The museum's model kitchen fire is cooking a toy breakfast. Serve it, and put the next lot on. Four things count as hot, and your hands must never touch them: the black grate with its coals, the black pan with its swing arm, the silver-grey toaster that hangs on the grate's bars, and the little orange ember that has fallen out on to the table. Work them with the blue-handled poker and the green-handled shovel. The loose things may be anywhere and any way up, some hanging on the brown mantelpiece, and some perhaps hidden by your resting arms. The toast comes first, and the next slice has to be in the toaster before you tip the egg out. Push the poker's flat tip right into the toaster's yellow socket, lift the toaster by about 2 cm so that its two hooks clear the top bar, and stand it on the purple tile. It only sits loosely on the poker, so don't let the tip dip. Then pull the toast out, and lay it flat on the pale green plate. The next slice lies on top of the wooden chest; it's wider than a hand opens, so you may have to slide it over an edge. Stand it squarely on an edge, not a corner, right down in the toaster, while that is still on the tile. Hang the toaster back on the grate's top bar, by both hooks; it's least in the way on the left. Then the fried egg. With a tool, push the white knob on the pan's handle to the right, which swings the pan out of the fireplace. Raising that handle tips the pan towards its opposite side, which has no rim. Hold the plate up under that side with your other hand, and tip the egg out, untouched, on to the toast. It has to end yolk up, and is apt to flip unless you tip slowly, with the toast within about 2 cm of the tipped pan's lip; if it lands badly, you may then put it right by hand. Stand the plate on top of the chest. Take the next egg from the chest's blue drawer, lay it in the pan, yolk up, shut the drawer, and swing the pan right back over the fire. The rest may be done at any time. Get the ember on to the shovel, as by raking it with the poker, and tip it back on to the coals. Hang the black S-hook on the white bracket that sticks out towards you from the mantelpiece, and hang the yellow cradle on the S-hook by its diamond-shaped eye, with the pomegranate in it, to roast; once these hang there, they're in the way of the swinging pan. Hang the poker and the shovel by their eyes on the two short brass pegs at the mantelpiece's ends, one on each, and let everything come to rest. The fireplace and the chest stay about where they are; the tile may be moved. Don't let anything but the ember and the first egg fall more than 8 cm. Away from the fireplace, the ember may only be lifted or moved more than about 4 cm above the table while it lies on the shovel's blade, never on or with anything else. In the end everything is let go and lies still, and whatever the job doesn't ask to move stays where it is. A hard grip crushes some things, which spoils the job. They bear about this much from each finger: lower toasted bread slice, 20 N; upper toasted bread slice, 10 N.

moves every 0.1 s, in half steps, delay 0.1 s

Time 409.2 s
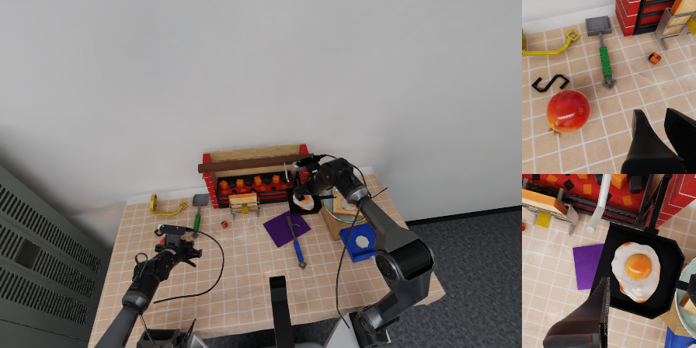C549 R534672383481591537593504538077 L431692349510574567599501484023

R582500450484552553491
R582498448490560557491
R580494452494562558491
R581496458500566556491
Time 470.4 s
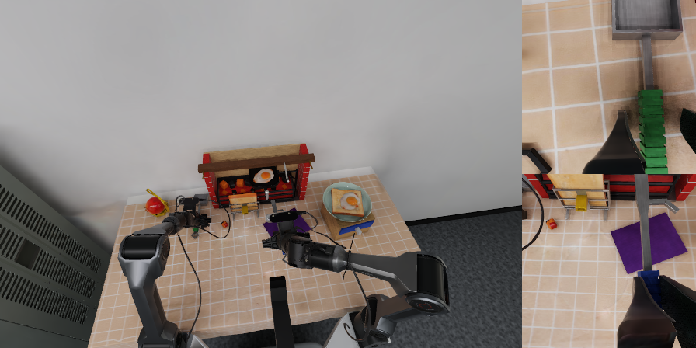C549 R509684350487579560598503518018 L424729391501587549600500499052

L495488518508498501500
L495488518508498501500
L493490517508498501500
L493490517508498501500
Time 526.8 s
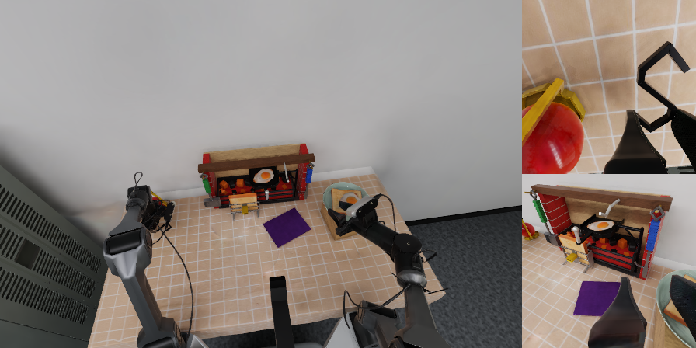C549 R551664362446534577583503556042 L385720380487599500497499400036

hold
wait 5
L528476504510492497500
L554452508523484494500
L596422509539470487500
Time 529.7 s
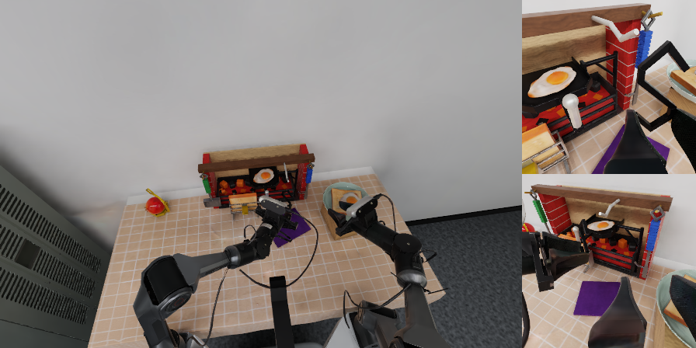C549 R551664362446534577583503556042 L516678377541527587590500457036

L501486538520438496500
L488496549512462501500
L486498555508478503500
L491498537506490502500
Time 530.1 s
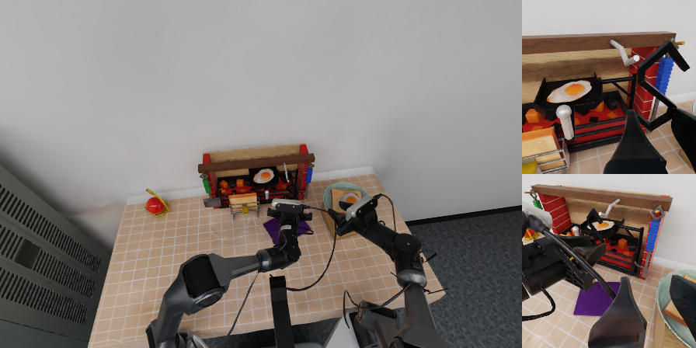C549 R551664362446534577583503556042 L519675383515516598599500484036

L492498523504494502500
L497500508
hold
L504502500
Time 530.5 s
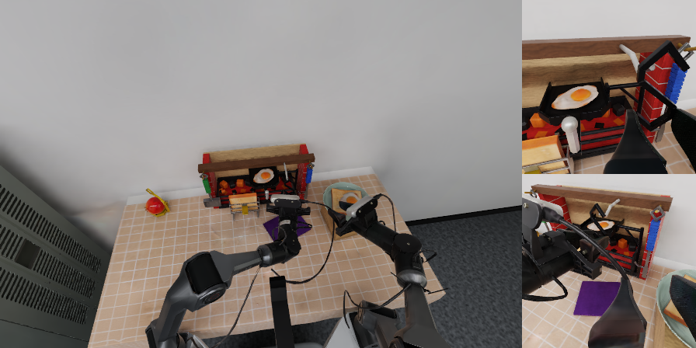C549 R551664362446534577583503556042 L518674386512515598599501487036

hold
L504502500
L504502500
L504502500
L504502500
L504502500
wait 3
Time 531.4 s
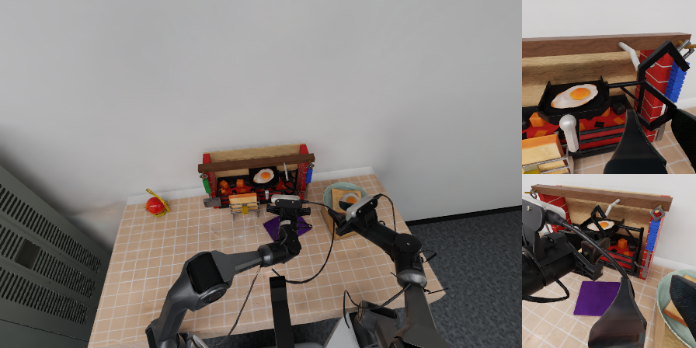C549 R551664362446534577583503556042 L518675387512515598599501487036

L498496502
L498496502
hold
hold
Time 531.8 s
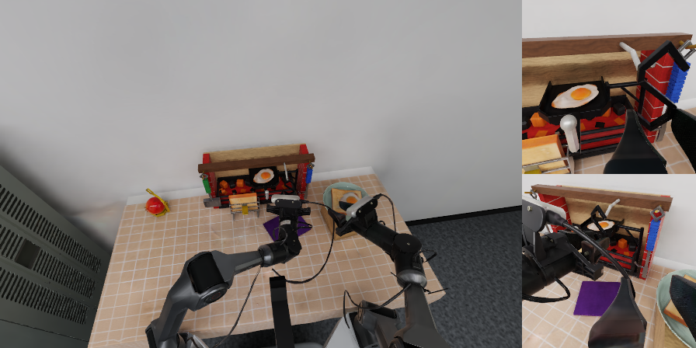C549 R551664362446534577583503556042 L518675387512515598599501488036

L495500508
L491502515502500504500
L492506521
L492510527
L498508520
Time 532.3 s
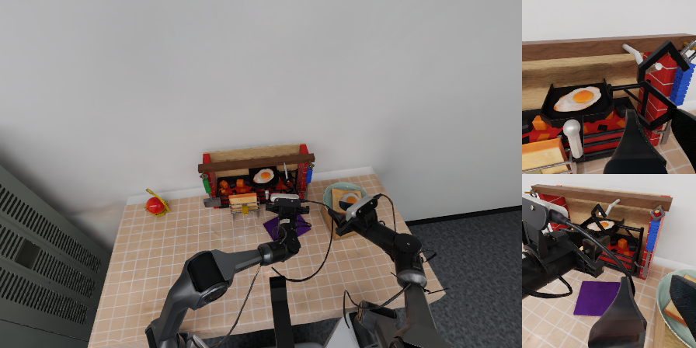C549 R551664362446534577583503556042 L516675389511514598599503489036

L503508518
L505508516
L505510516
L505510516
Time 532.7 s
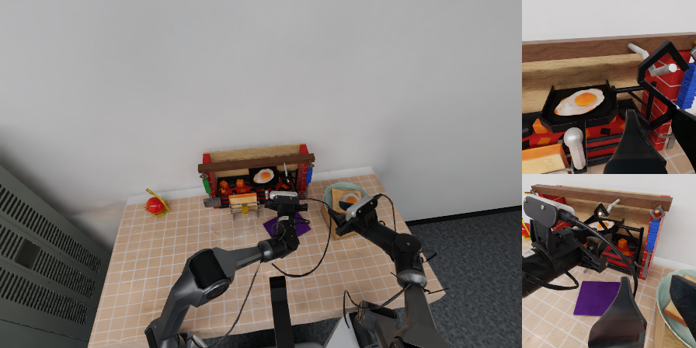C549 R551664362446534577583503556042 L516676392510514599599503489036

L505510518
L505508518
L503508514
L503506508
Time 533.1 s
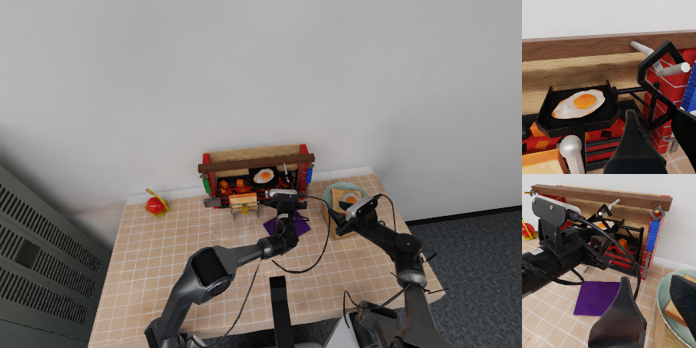C549 R551664362446534577583503556042 L516677394510514599599503489036

L504504502
L506504500
L506504500
L506502500
L506504500
L506504500
L504504500
L504504500
L506504500
L506504500
L504504500
L504504500
L506510502
L506516502
L508520505
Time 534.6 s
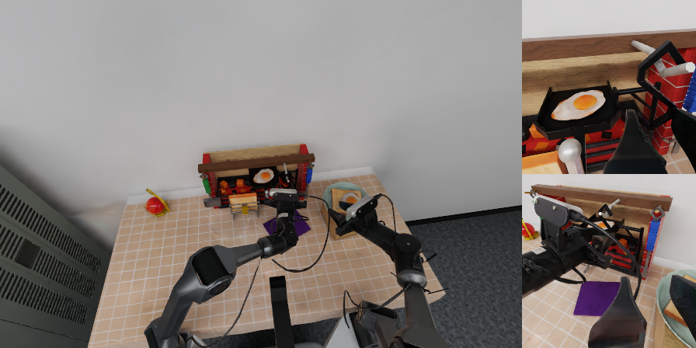C549 R551664362446534577583503556042 L516678395510514599599504489036

L506516502
L504510502
L504504502
L504504502
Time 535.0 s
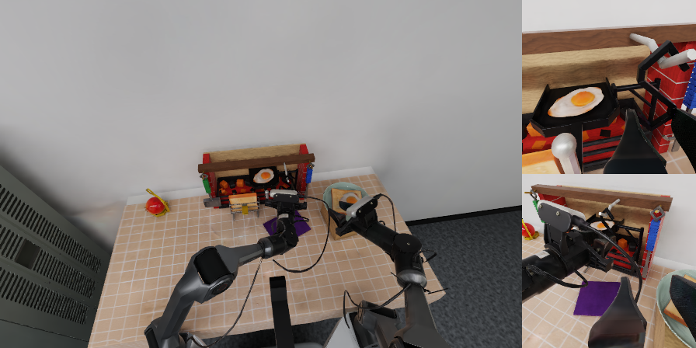C549 R551664362446534577583503556042 L516679395511514598599504489036

L502504502
L502506500
L502506500
L502506500
L502506500
L502506500
L502506500
L502506500
L502504500
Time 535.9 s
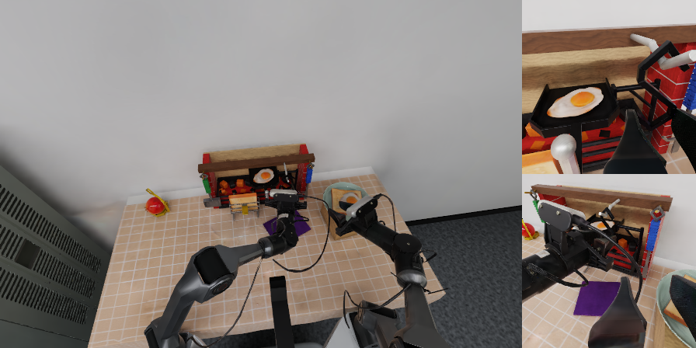C549 R551664362446534577583503556042 L516679396511514598599503489036

L502504500
L502504498
L502504498
L504504498500502500519
L504504498500502500519
L502504498500500500512
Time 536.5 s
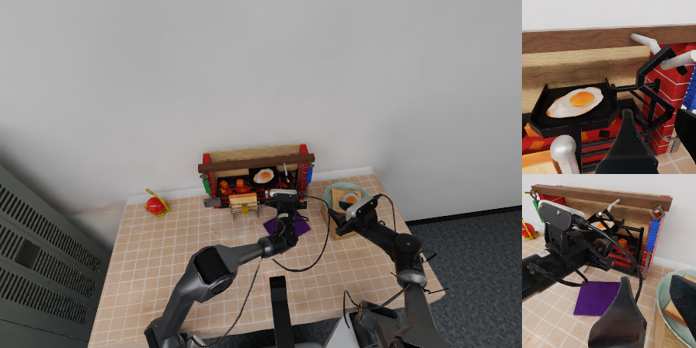C549 R551664362446534577583503556042 L516679396511514598599503488048

L500504498
L498504498
L498504498
L498504498
L498504498
L496502474
L494498447
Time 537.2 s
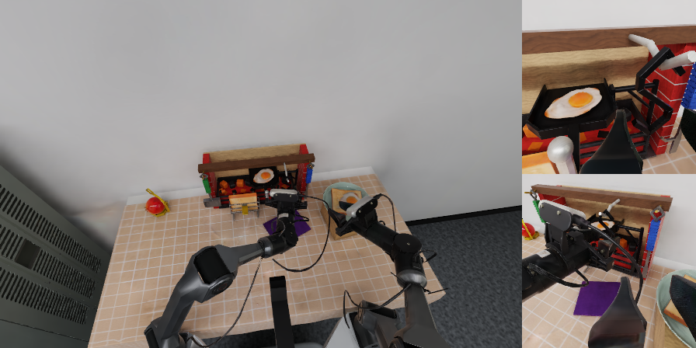C549 R551664362446534577583503556042 L517680396512514598599503488054

L490492427
L488476417
L481444438500508480500
L473418464497520464500
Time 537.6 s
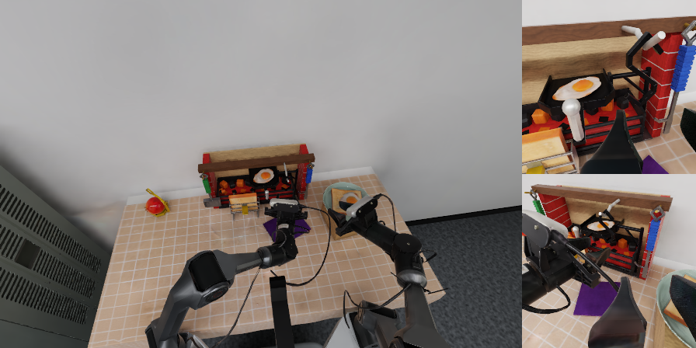C549 R551664362446534577583503556042 L516680385513515598599504486054

L456388495488534447500
L445368516485544439500
L413382513472542444500
L390400499464538453500
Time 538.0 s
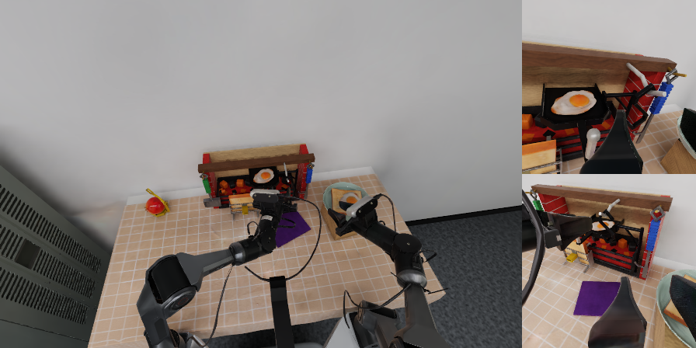C549 R551664362446534577583503556042 L508663385534515593592475471054

L369442484454522466500
L354472473450508476500
L370498470455498484500
L400508474463488489500
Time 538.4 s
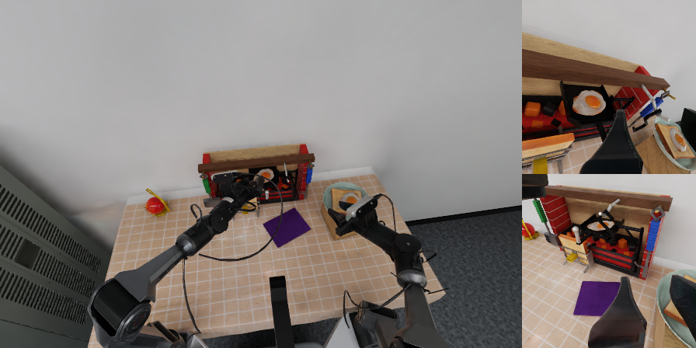C549 R551664362446534577583503556042 L486653384547528584582450471054

L392518476459476491500
L365528478452462496500
L337538479448450498500
L333540483450440498500
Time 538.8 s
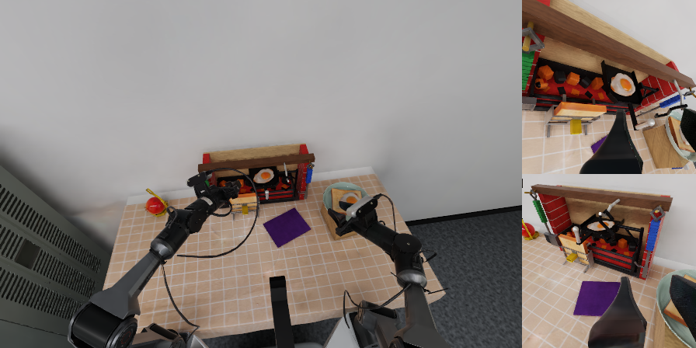C549 R551664362446534577583503556042 L466657380537547580582442496054

L337538485454434498500
L340542496458430505500
L343546502459426511500
L352560519460426521500
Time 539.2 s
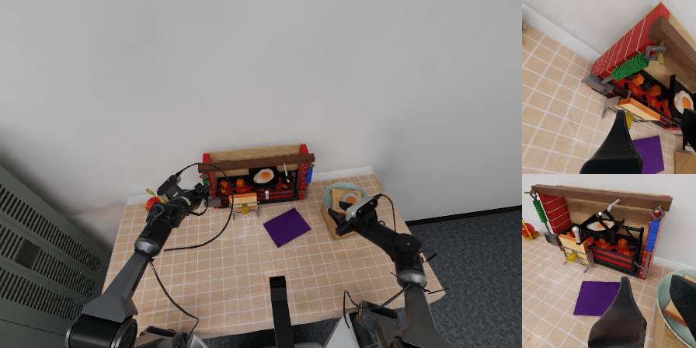C549 R551664362446534577583503556042 L439665378508568573575448541054

L359574529460428527500
L374584546465434537500
L387588555468440546500
L407592565476452550500
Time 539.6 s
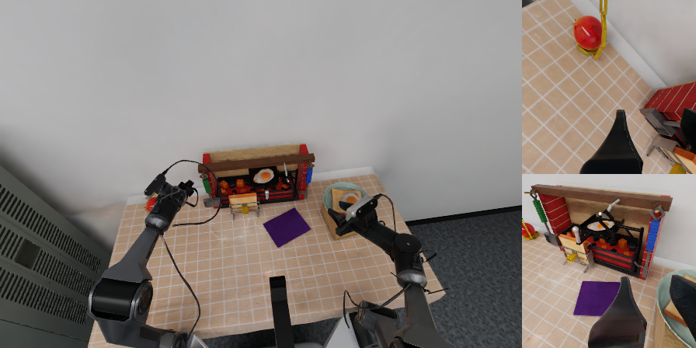C549 R551664362446534577583503556042 L418678383470580551559473576054

L422594570480460551500
L439592567487474543500
L447586562491484535500
L453566542496492522500
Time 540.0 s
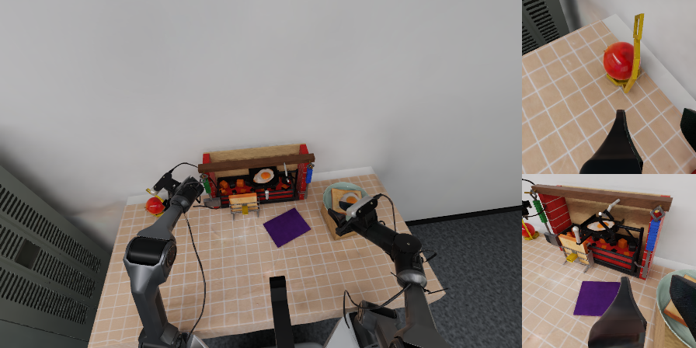C549 R551664362446534577583503556042 L405695394441574533546497589054

L459548531499498510500
L470522520
L485506515
L497496512
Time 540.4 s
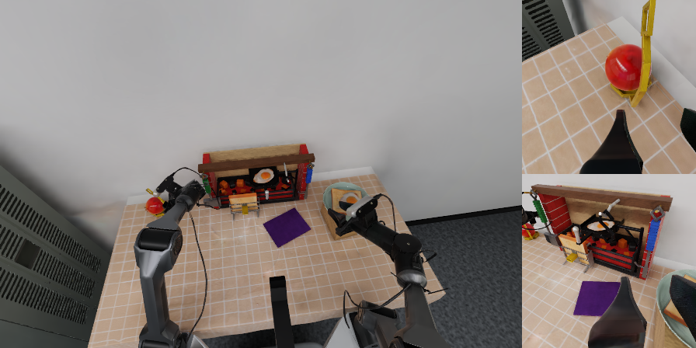C549 R551664362446534577583503556042 L399704398435570529544503590054

L499494510
L499496508
L499496508
L501496508
L499496508
L499496508
L499496508
L499496508
L499496508
L500498506
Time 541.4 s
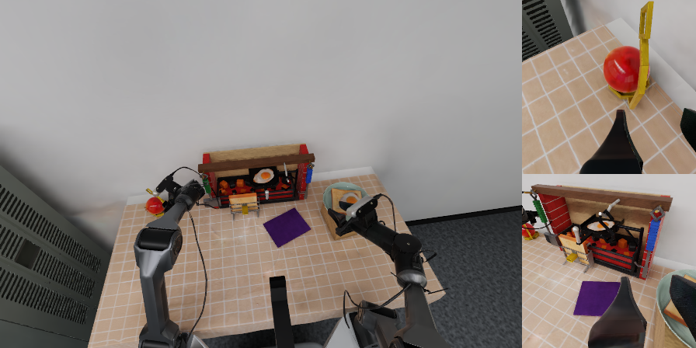C549 R551664362446534577583503556042 L399704399436570530544502590054

hold
hold
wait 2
L486512501500502500494
L474522500498502500494
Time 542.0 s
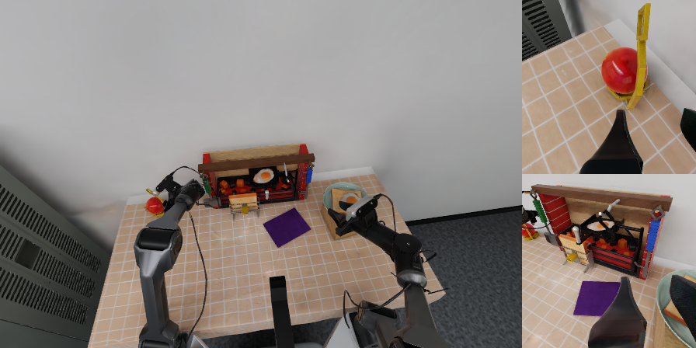C549 R551664362446534577583503556042 L399703399436570531545502589053

L476522498498502500488
L478528498496502502488
L482528499496502502489
L480528500498502500494
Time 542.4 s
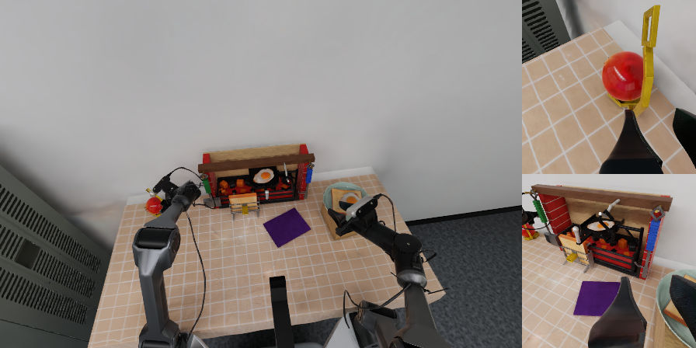C549 R551664362446534577583503556042 L395706400436570532546501589038

L484522499
L486520499
L490518499
L490520499
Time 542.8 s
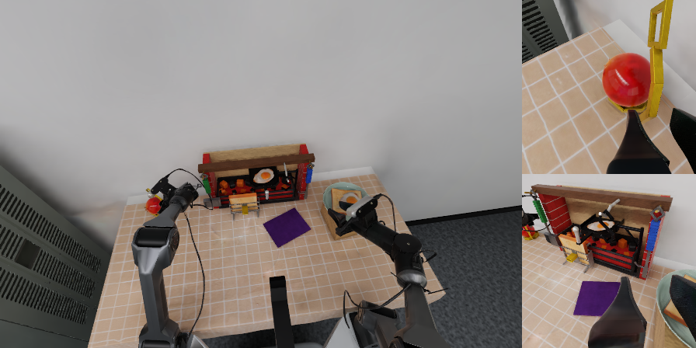C549 R551664362446534577583503556042 L392709401436570533547501588034

L490520499
L488518501
L492512499
L496506500
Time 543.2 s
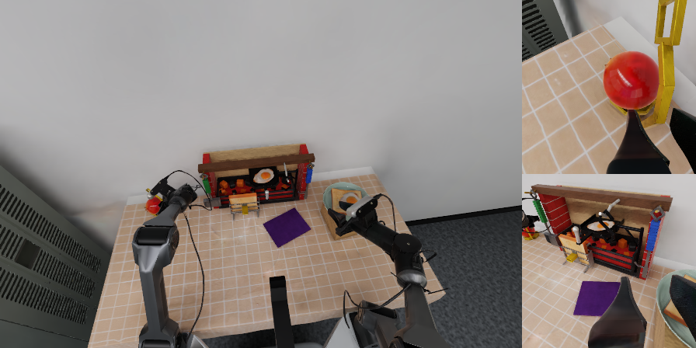C549 R551664362446534577583503556042 L390711402436570532547502588034

hold
hold
hold
L500500498500500500465
L500500498500500500466
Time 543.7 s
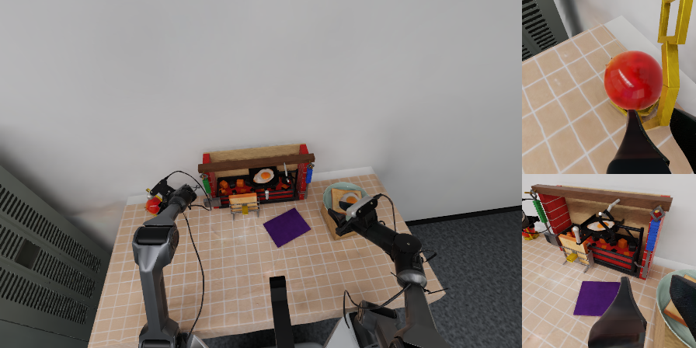C549 R551664362446534577583503556042 L390712401436570532547502588027

L500500498500500500480
L500502498498500500493
L500502498498500502493
L500500498498500502493
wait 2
L500482496
L500462496
L500448496
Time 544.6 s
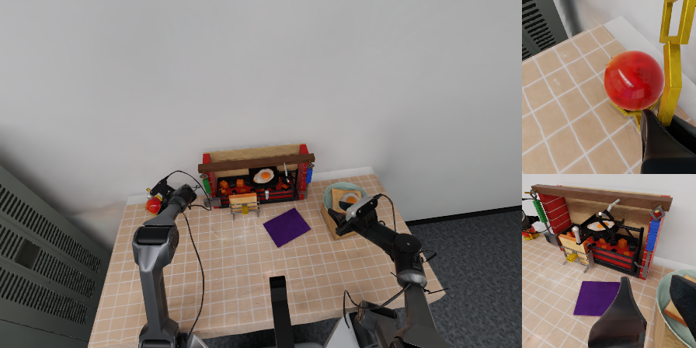C549 R551664362446534577583503556042 L390712402437570532547502588007

L500436496
L500440498
L500450500
L500464500
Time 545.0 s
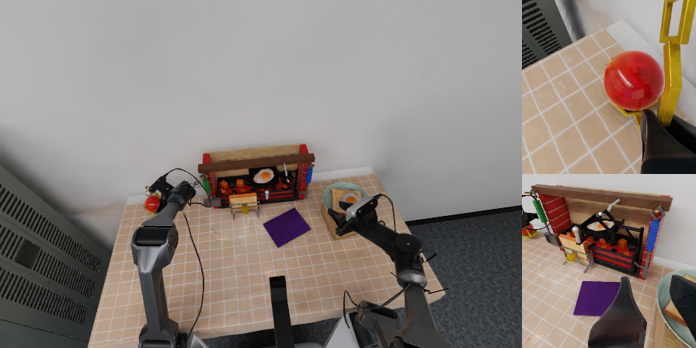C549 R551664362446534577583503556042 L390708401437571530547504588007

L500470498
L500470498
L500470498
L500470498
L500470498
L500476500
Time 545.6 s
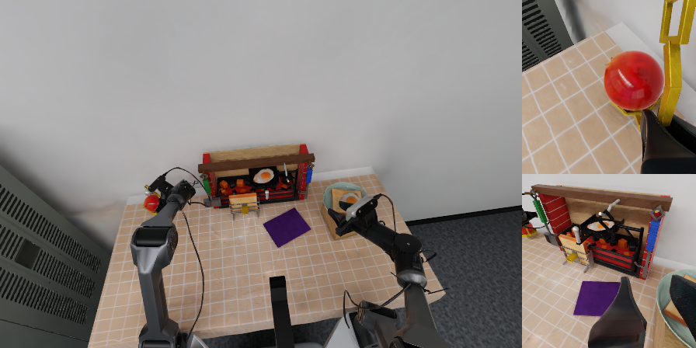C549 R551664362446534577583503556042 L390706401436571531547504588007

L500484500
L502492502
L502496502
L502496502
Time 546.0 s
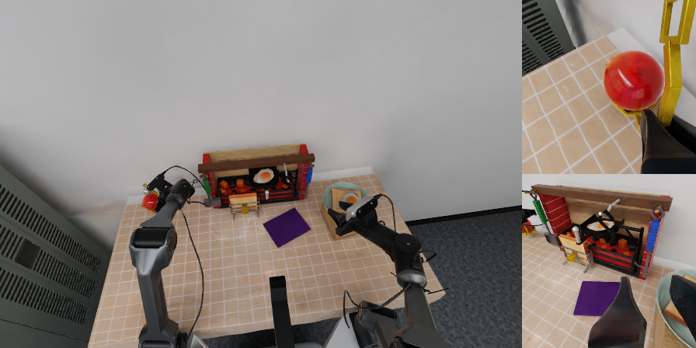C549 R551664362446534577583503556042 L390704401436570531546503589007

L502496502
L502496502
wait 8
L525500484500506500493
L551500468500510500493
L548504472500510500493
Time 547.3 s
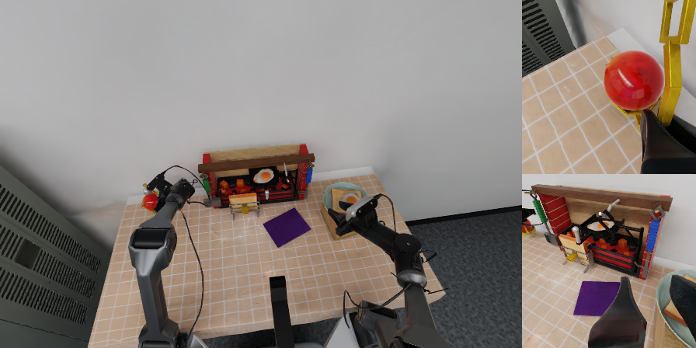C549 R551664362446534577583503556042 L391703400436570531547503588007

L558506472502514500493
L565506469502516500493
L556504470502514500493
L563504469502516500493
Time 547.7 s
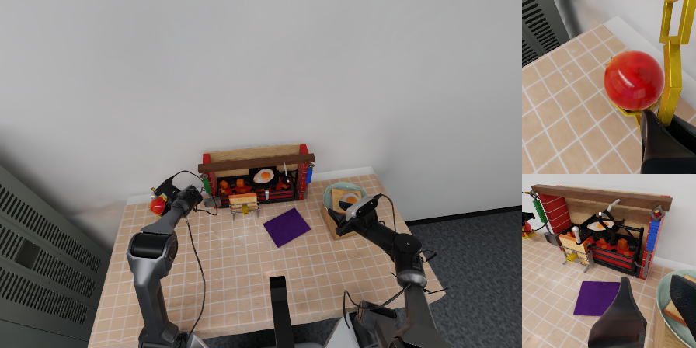C549 R551664362446534577583503556042 L401703394438571535552503585007

L569504467502518500493
L558506470502516500493
L565506469502516500493
L569506467502516500493
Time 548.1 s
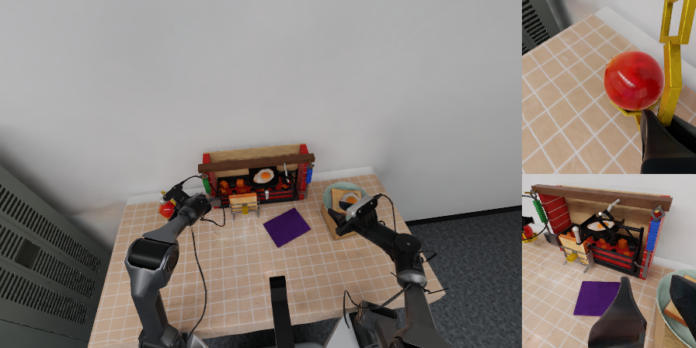C549 R551664362446534577583503556042 L411702388442570540559502581007

L558506470500512500493
L563506467500514500493
L565506463500514502493
L555508462500510502493
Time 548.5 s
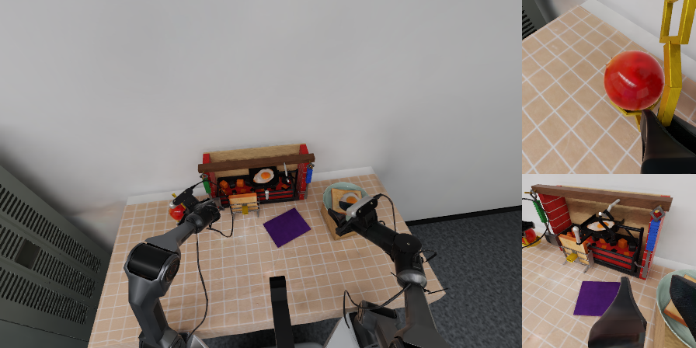C549 R551664362446534577583503556042 L422701384446571546566501575007

L559508462500510502493
L561506461500512502493
L553504464498510504493
L557506462498510504493
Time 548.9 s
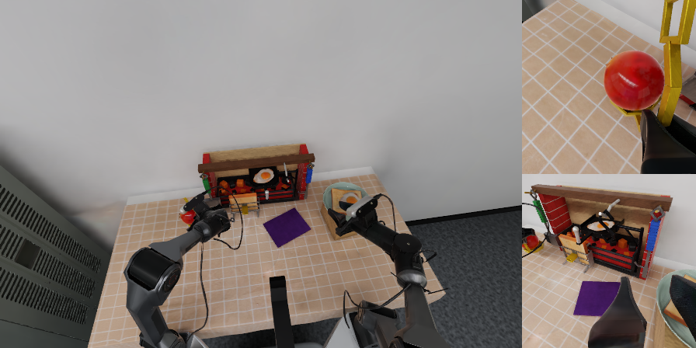C549 R551664362446534577583503556042 L434701378451571551571499570007

L561506461498510504493
L553508462498508504493
L557510460498508502493
L559510458498508502493
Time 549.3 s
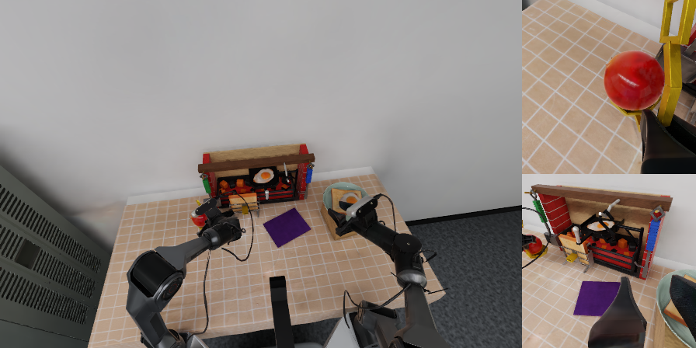C549 R551664362446534577583503556042 L445700374454570555576500564007

L551510462498506504493
L557510462498508504493
L561508463498508504493
L555508468498508502493
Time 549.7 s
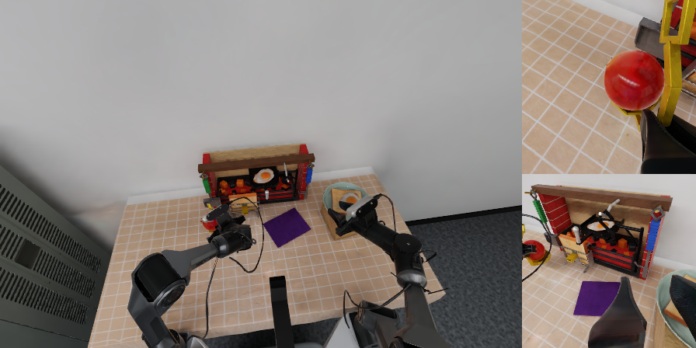C549 R551664362446534577583503556042 L455700368458570558581500559007

L560508471498508502493
L567512469498510504493
L558512472498508504493
L562514475498510504493
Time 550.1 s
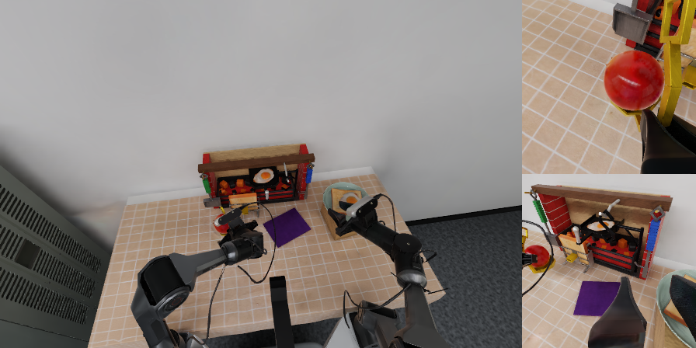C549 R551664362446534577583503556042 L467699364463570561585498553007

L566512477500510506493
L558512478500508506493
L564512483500512506493
L569512485498514506493
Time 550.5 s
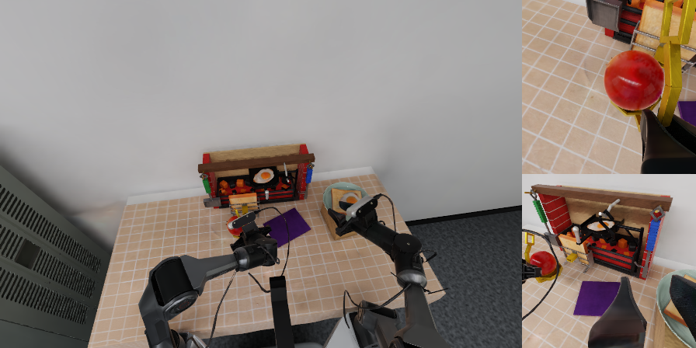C549 R551664362446534577583503556042 L478699361468570564588498547007

L559512489498512506493
L564510497498516506493
L570508503500520506493
L560510507499518508493
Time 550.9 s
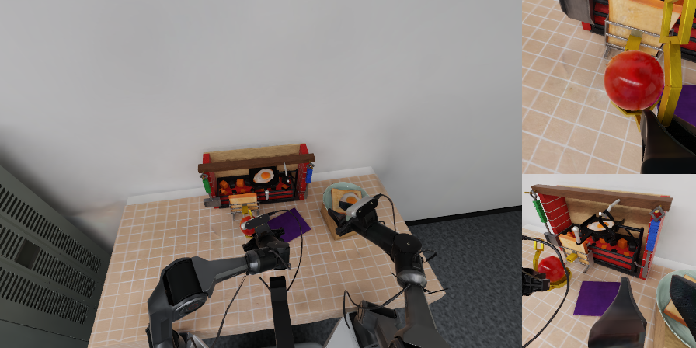C549 R551664362446534577583503556042 L490698360474570567592497539007

L561508521499522508493
L563506537499528508493
L555506536500526506493
L549506544500526504493
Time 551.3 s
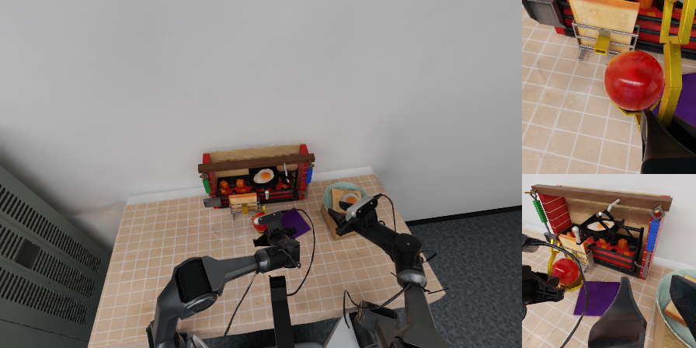C549 R551664362446534577583503556042 L501697363481570569596498528007

L534506549502522504493
L528506550502520504493
L525508546502518504493
L519510536502516504493
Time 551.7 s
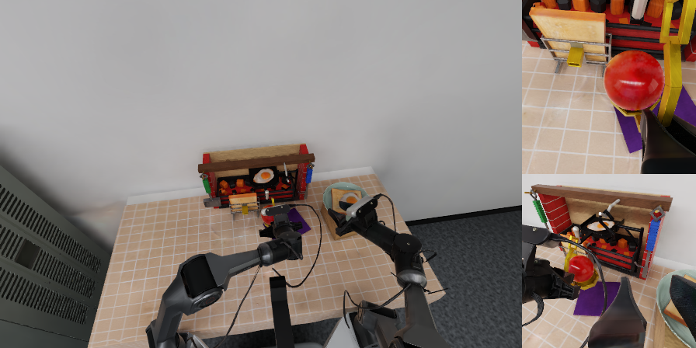C549 R551664362446534577583503556042 L506696369489570571598498517007

L516510529500514504493
L512510527500512502493
L512510527500510502493
L510510525500508500493
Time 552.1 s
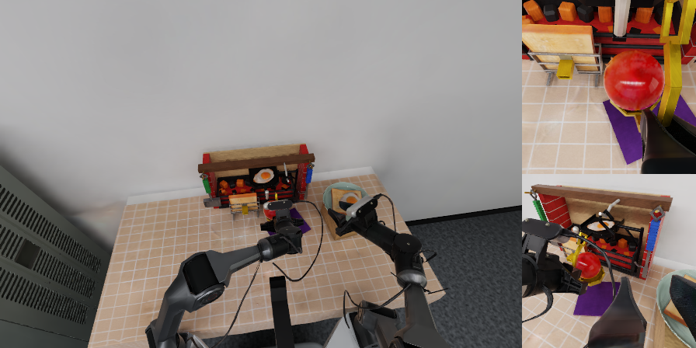C549 R551664362446534577583503556042 L508695373492569572599500511007

L512512523500508500493
L512514523500508500493
L511514519500508500493
L509514513498506500493
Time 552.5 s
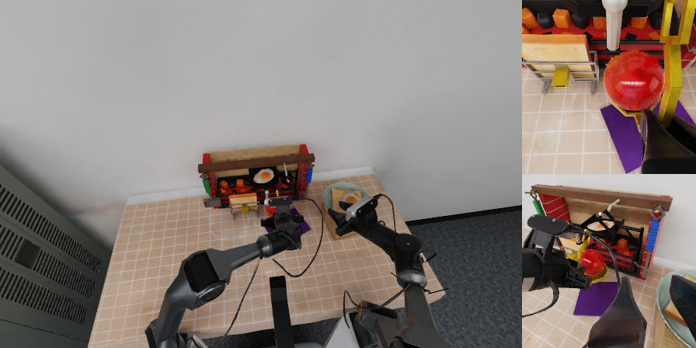C549 R551664362446534577583503556042 L509695376494569572600500509007

L507514509
L508514507
L506514506
L506514506
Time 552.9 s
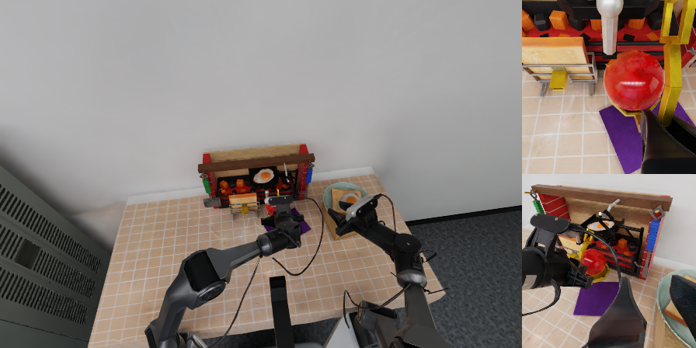C549 R551664362446534577583503556042 L509695377495569572600500507007

L506514506
L506514506
L506514506
L506516506
L506516506
L504512504
L504510504
